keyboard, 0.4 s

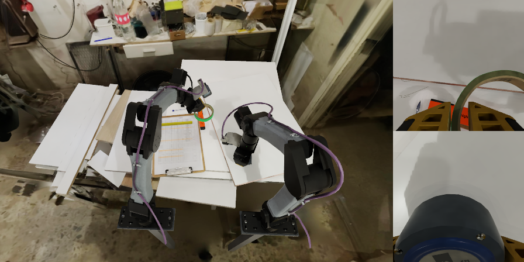R 202 794 413, 2 100 2, 45 -3 89, 68. L 29 733 637, 67 68 29, 36 5 -93, 11. Camera 849, 0 83 56, 100 0 0

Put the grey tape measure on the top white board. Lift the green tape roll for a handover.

R> f1 z23 L> d7 s11 e5 x11
